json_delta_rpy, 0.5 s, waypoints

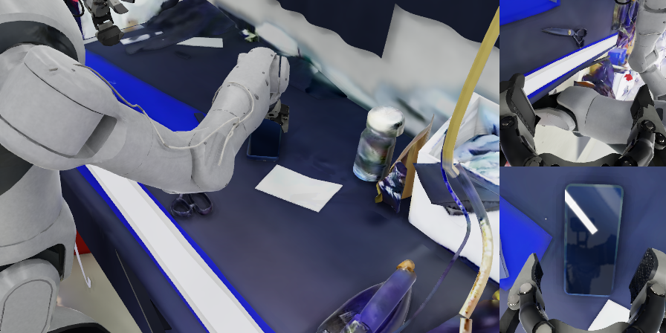R 573 16 60, 37 38 -85, 73 -68 1, 103. L 371 305 254, 12 -84 -54, 3 -54 84, 106. Camera -190 -849 865, 50 60 -63, 77 -63 1

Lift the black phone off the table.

{"right": {"position": {"x": 5.3, "y": -12.2, "z": -0.1}, "rotation": {"roll": -0.3, "pitch": -0.4, "yaw": -1.4}, "grip": 0.86}, "left": {"position": {"x": -0.1, "y": -0.3, "z": 0.1}, "grip": 0.87}}
